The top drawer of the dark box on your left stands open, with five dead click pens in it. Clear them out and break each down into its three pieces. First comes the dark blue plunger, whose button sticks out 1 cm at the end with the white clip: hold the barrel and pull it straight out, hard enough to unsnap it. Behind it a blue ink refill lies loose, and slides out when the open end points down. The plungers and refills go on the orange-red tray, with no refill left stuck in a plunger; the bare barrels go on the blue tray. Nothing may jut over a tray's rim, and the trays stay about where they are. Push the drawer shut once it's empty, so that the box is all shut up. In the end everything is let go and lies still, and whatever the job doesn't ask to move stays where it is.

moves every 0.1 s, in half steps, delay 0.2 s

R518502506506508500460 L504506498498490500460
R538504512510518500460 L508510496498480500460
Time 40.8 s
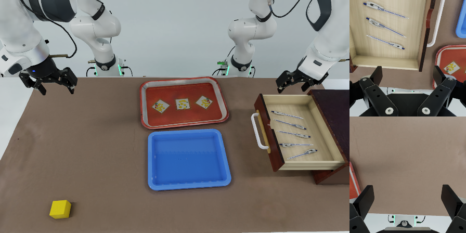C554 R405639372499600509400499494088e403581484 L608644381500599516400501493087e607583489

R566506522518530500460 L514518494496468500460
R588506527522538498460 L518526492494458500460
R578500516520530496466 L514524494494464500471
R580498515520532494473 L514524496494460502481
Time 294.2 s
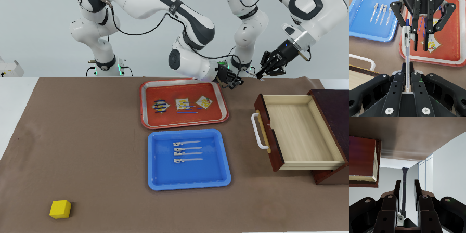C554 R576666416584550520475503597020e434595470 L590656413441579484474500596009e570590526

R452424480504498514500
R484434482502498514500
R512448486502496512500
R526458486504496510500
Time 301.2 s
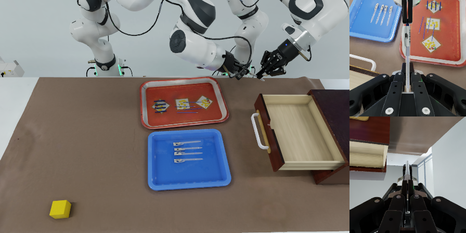C554 R574645408581555522474499596004e432594470 L589656412441579484474500597009e570590526

R434456484 L508508504
R428454482 L512512504
R424452480 L514512506
R422452480 L516516506
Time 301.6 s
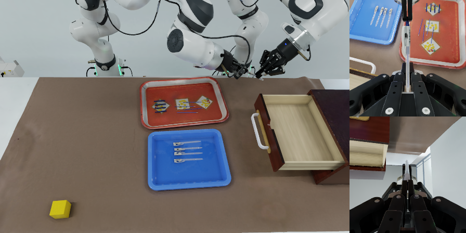C554 R572643407580555524473498596004e431593470 L588654412440578484474500597009e570590526

R422452480 L518516506
R422454480 L518516506
R432460484 L520518506
R438466486 L520518506
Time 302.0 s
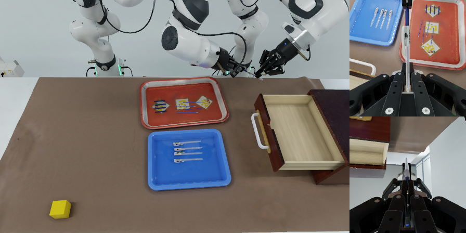C554 R568640406580555524472498596004e429592472 L587654412439578484474500597009e570590526

R444470488 L522520508
R448472488 L522520508
R450474490 L524520508
R452476490 L522520508
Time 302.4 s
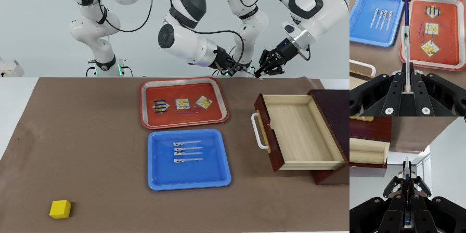C554 R566638405580555524473498596004e428591472 L587654412439577484475500597009e570590526

R454476490 L522520508
R454478490 L522520508
R456478492 L522518508
R458478492 L522518508500498494491
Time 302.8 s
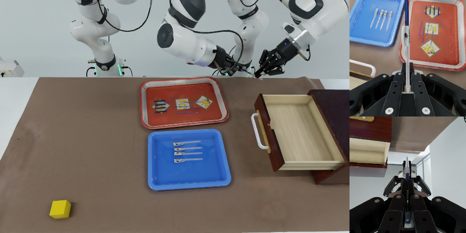C554 R565638405580555524473498596004e427590473 L587654412438577484475500597009e570590526

R458480492 L522518508500498494491
R460480492 L522518508500498494491
R460482494 L522518508500498494491
R462482494 L522518508500498494491
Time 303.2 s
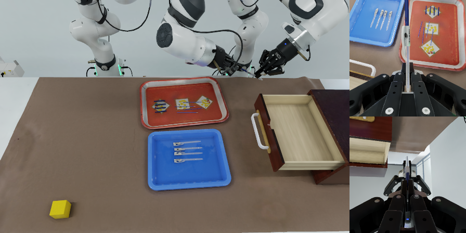C554 R564638405580555524473498596004e427590473 L587654412438577484474500597009e570590526

R462482494 L522516508
R462480494 L520514506
R462478492 L518512504
R462478492 L516510504
R462478492 L514510504
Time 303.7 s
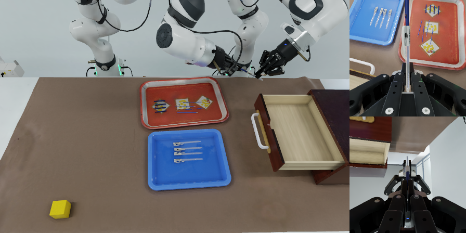C554 R564638405580555524473498596004e427590473 L588655412439578484474499597009e570590526

R462478492 L510506502
R468482500 L500494494
R478492514 L494486488
R486502520 L494482488494500502491
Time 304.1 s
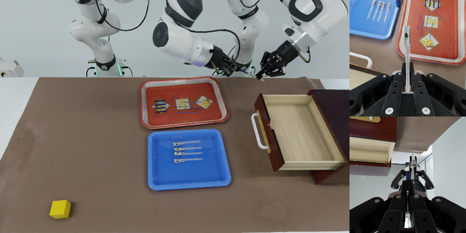C554 R562636402581555522475499597004e426590473 L590658414441579486474498596009e570590526

R494508518 L492482488494500502491
R498508512 L492482486494500502491
R500506506 L492482486494500502491
R502506502 L492482486494500502491
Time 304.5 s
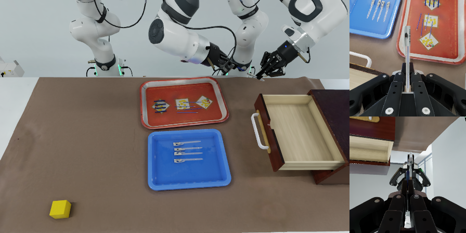C554 R559634404581554522474500597004e425588476 L591658414441580486474498596008e570590526

R502504502 L492482486494500502491
R502504502 L492482486494500502491
R502504502 L492482486494500502491
R502504502 L492482488
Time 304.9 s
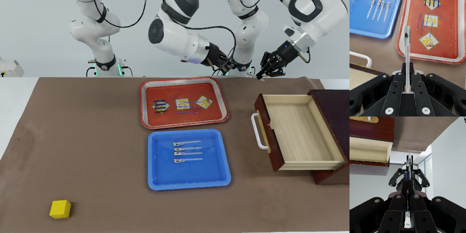C554 R559635404581555522474500597004e425588476 L591658414441580486474498597008e570590526

R502504502 L492486490
L492488492
L492488492
L492488492
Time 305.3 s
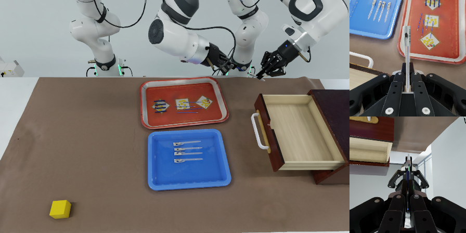C554 R559635404581555522474500597004e425588476 L591658414442580485474499597008e570590526

L492488492
L492490492
L492490492
L492490492
L492490492
L492490494
R480518498 L492492494
R458534500500502500496 L492492494
R436552500500504502496 L478494494498500500491
R418558503500506502496 L464496494500500494491
R410558507498506504496 L450498494500500490491
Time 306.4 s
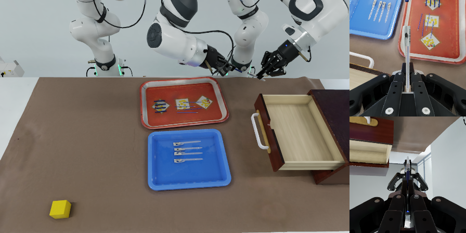C554 R557638404581554522474500596004e424587477 L591657413442580485474500597008e570590526

R426542510498506504496 L452498496502500490491
R426542514498506504496 L440500498502498484491
R426544514498506502496 L432504502504498480491
R418552511498506502496 L422506502504498474491
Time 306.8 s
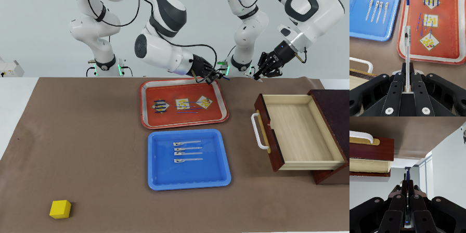C554 R547647403582554521476499597004e421585480 L587658413444582487477499597008e569591526

R430544510 L434506504502496478491
R428544510 L438512506502496476491
R428544512500504502496 L442518506502496474491e470530538
R422550512 L438526506504496472491e472530534
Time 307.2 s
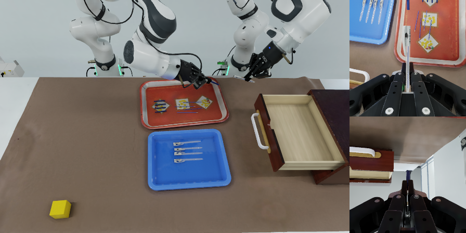C554 R537654403582554518478500598004e418583484 L577659412451587491480499598008e566593529

R434540512500504502496 L450522506504496476491
R432542512 L456528508504498474491
R430544512500504502496 L460534508504498472491
R424550514500504502496 L456540508504498470491
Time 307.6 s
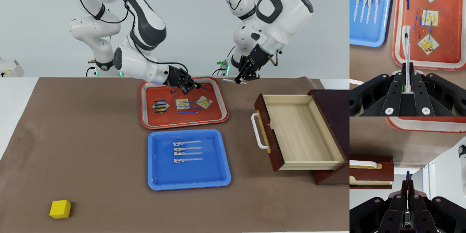C554 R527662403582554517480499598004e416582486 L568662412460591493481500598008e563596532

R436540512 L466532508504498474491
R434540514498504502496 L468538508502498472491
R432542514 L470544506502498470491
R424548514498504502496 L466552506502498466491
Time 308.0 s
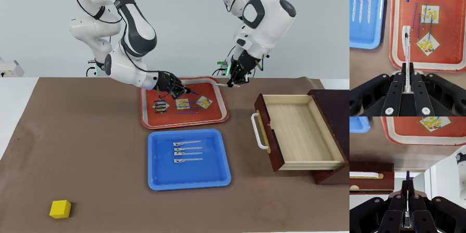C554 R518669403582555515482499598004e414581488 L562668411469595496483499599008e561598532

R438538512 L474542506502496472491
R436540512500504502496 L476544504502496470491e474524508
R434542512 L480546502502496470491e472524504
R426548512500504502496 L476554500502498468491
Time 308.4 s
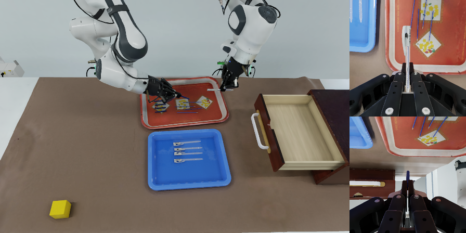C554 R508677404582555513484500599004e412581489 L556675412479598498486499599008e559599532

R440538512 L482544500502498474491
R438540512500504500496 L486544496502496474491
R438542512 L490544494500496474491
R430550512500504500496 L488550494500496472491
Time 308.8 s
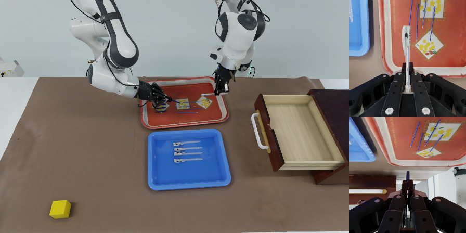C554 R498684404582556512486500599004e411581489 L551682412490599500488499599008e557601532

R444540512 L492540494500496474491
R450550510 L494542494500496474491
R456560508 L498542494500496472491e468528490
R460568506502502500496 L498544494500496472491e466530490
